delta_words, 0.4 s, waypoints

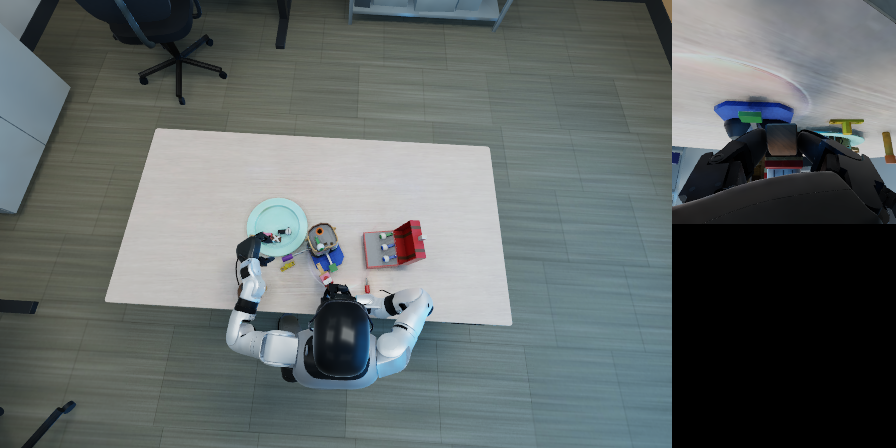R -3 1064 121, -35 60 72, -89 2 -45, 23, tips -9 67 130, -9 96 128, -47 41 57. L -219 1021 250, 47 87 15, -21 -5 98, 48, tips 6 55 124, 6 113 131, 45 46 56. Camera 1132, 1 95 32, 100 -1 0

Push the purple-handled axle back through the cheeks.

R right 26 up 7 away 12 tipaway 1 cw 5 tipleft 1 close 23 L right 21 up 10 near 25 tipaway 3 ccw 8 tipright 16 open 7t500501500i500499500m500500500
